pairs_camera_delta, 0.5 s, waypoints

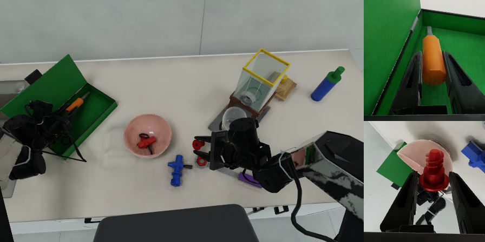R 47 70 678, -69 -11 72, -3 99 13, 31. L -372 -43 788, 34 -67 66, 94 30 -18, 22. Camera 722, 0 -47 -88

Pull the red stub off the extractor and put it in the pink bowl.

R: rotation rx=+0.1 ry=+0.0 rz=+0.0 grip=-31 | L: position x=+0 y=+1 z=+5 rotation rx=+0.5 ry=+0.2 rz=-0.1 grip=+14
